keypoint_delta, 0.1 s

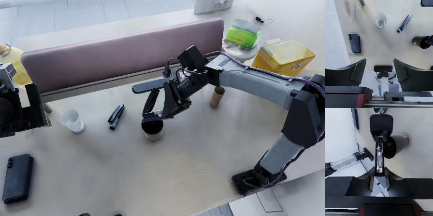R 16 563 323, -74 64 -22, 55 76 36, 31. L -345 423 205, -14 88 46, 96 0 29, 87. Camera 747, 0 85 52, 100 0 0

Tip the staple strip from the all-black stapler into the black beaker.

R497500500512502487475458463 L500500500
